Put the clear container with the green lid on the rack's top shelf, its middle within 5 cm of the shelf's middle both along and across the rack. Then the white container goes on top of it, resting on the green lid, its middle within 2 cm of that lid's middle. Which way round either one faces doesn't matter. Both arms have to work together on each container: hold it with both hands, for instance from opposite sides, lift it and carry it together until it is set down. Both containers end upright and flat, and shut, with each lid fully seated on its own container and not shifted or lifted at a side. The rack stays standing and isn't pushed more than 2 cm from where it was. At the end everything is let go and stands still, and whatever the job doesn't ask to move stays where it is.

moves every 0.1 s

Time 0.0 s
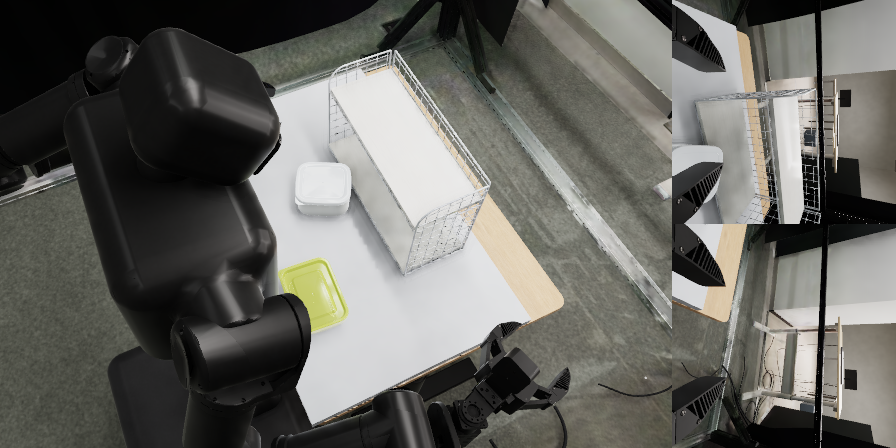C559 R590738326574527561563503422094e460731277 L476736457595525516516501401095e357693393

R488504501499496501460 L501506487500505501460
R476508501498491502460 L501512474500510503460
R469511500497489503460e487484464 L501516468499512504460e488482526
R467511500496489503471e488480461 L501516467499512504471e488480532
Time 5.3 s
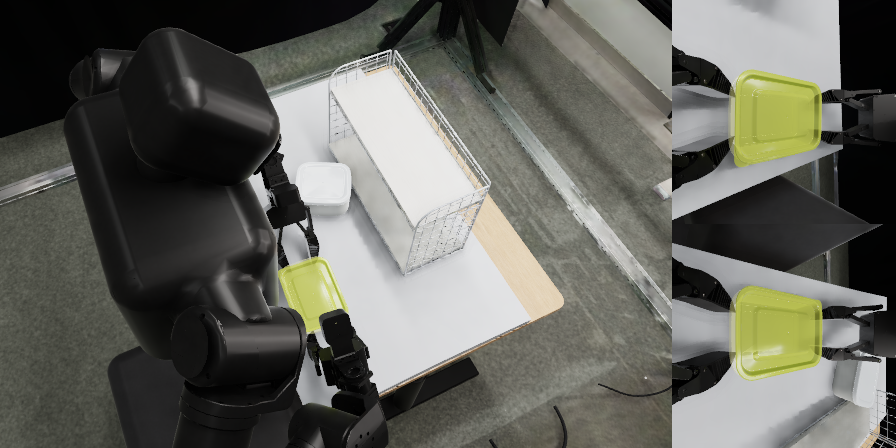C559 R494779347475568569594501533046e457707243 L482779382525568431406500466046e388711447

R498498506 L503498493
R498495505 L502494493
R497487504 L501486493
R497480504 L501479493
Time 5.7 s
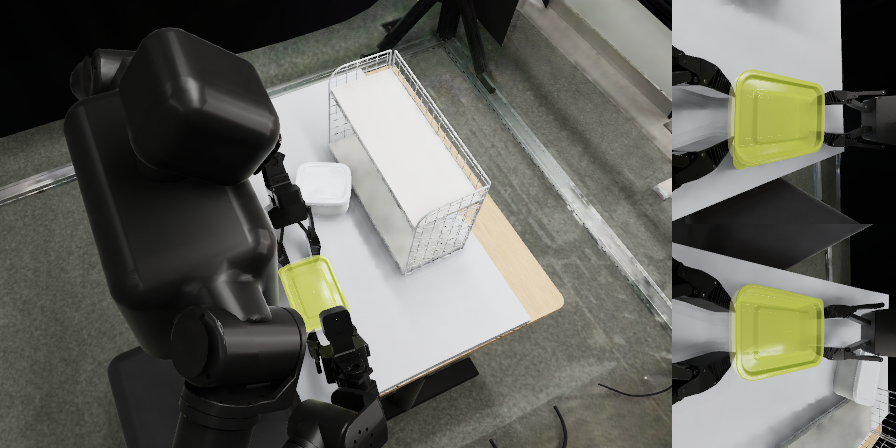C559 R495777347476569569594501533046e456707243 L483778382525569432406500466046e388711447

R497474504 L500472494
R497471504 L500469494
R497480504 L500479493
R497491504 L500490493
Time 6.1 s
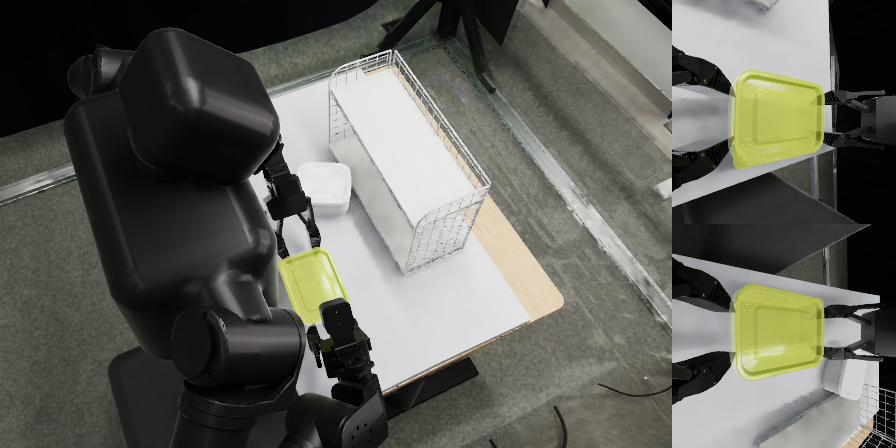C559 R495770348476569569594500533046e456705242 L483770382525569432406500466046e387709449

R496496503 L499494493
R496496504 L499494493
R496496504 L499495493
R496496504 L500495494
R496496504 L500495494
R496496504 L499495493
R502488513 L505487502
R508481522502498501500 L510480511
R516470534503497499500 L517471522499499499500
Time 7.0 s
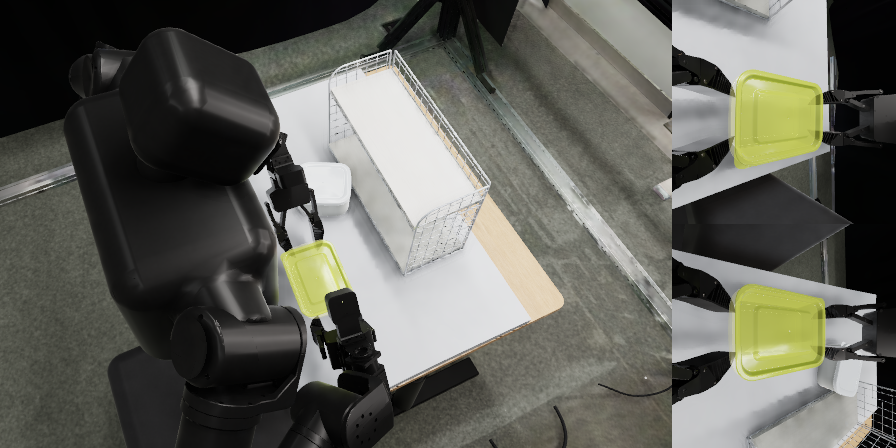C559 R498766352474569568594502534046e460709245 L486766387525569432406499465046e389709451

R519464539503497499500 L519465528499498499500
R519459542503497499500 L520460530499498498500
R517458541502497499500 L519459529
R514455539503497499500 L516457528499499498500
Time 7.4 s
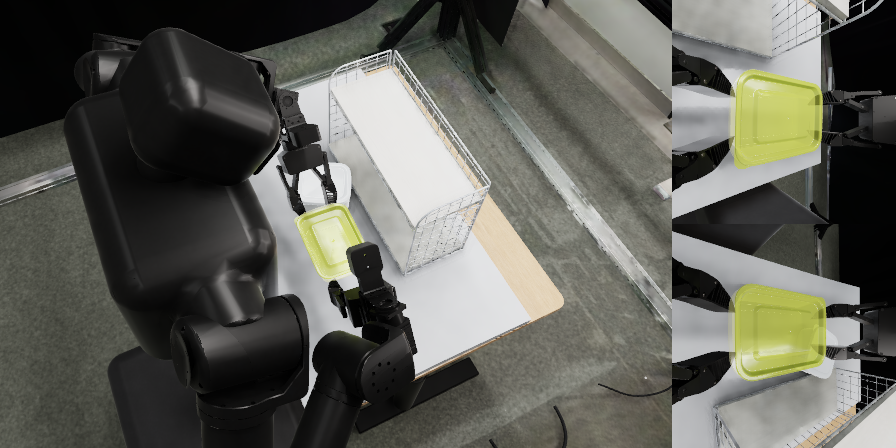C559 R505754364473569567593502536046e474719254 L492754399526568432407499463046e392707455

R511452537503497499500 L513454526
R508453535503497499500 L510454524
R506453533503498499500 L509455523
R504455532 L508457521
